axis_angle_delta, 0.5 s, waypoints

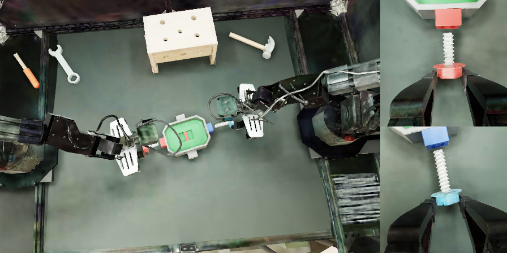R 37 -167 36, -1 40 -92, 100 4 1, 25. L -22 111 30, 8 -37 -92, -97 -22 0, 27. Camera -172 -24 810, 26 -2 -97, -9 -100 -1

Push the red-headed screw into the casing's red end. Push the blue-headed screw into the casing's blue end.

right position: 0.0 0.3 -0.1; rotation: -0.48 0.06 -0.88 0.2; gripper: 1.4
left position: 0.1 -0.4 0.0; rotation: 0.56 0.00 -0.83 2.0; gripper: 1.4
